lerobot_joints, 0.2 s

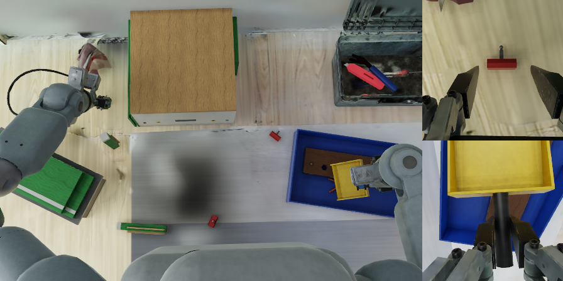R joints -89 53 37 113 -64 -3 -86, 230 -424 172, 3 -19 -98, 100 10 1, 16. L joints 22 -42 49 -60 -74 33 -1, 509 364 50, 29 -8 -95, -25 -97 0, 54. Camera 133 31 1330, 18 -1 -98, -3 -100 0
{"right_j1.pos": -89.0, "right_j2.pos": 52.6, "right_j3.pos": 37.3, "right_j4.pos": 113.2, "right_j5.pos": -64.2, "right_j6.pos": -2.9, "right_j7.pos": -85.6, "right_grip.pos": 16, "left_j1.pos": 21.9, "left_j2.pos": -42.1, "left_j3.pos": 48.6, "left_j4.pos": -60.0, "left_j5.pos": -73.7, "left_j6.pos": 33.2, "left_j7.pos": -0.8, "left_grip.pos": 53}

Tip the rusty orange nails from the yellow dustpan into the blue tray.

{"right_j1.pos": -87.2, "right_j2.pos": 54.1, "right_j3.pos": 35.3, "right_j4.pos": 113.3, "right_j5.pos": -62.7, "right_j6.pos": -4.8, "right_j7.pos": -86.4, "right_grip.pos": 0, "left_j1.pos": 21.9, "left_j2.pos": -42.1, "left_j3.pos": 48.6, "left_j4.pos": -60.0, "left_j5.pos": -73.7, "left_j6.pos": 33.2, "left_j7.pos": -0.8, "left_grip.pos": 54}
